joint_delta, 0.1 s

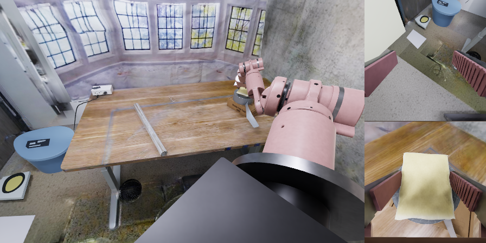R joints -92 41 149 -52 9 61 30, 447 -1030 140, 15 -70 -70, -98 -21 0, 72. L joints -80 -98 95 -98 19 43 -26, 570 444 -11, 73 0 -69, 0 -100 -1, 81. Torso joints 243. Base. Head -45 41. Camera 40 -42 724, 53 -53 -66, -71 -71 0

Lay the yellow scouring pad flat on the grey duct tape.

R500502495512500487502497 B500500500 E501500
